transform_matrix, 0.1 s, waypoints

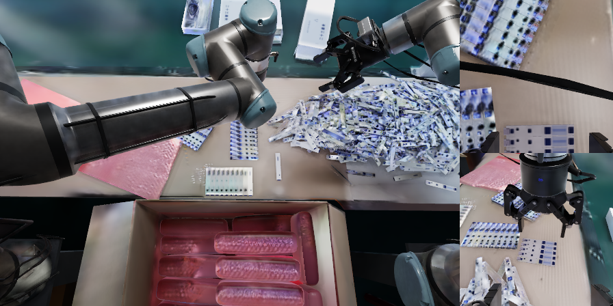R 508 -225 139, -5 71 -70, 100 7 0, 88. L 500 -47 38, 0 0 -100, 99 -11 0, 88. Camera 73 3 745, 33 1 -94, 1 -100 -1
right matrix: -0.047 0.998 -0.047 0.508 0.701 0.066 0.710 -0.225 0.711 0.001 -0.703 0.139; gripper: 0.088
left matrix: 0.114 0.993 0.003 0.500 0.993 -0.114 -0.003 -0.047 -0.002 0.004 -1.000 0.038; gripper: 0.088

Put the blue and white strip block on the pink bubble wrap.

right matrix: -0.048 0.998 -0.048 0.509 0.704 0.068 0.707 -0.225 0.708 0.000 -0.706 0.139
left matrix: 0.097 0.995 -0.004 0.499 0.995 -0.097 0.006 -0.041 0.006 -0.004 -1.000 0.005
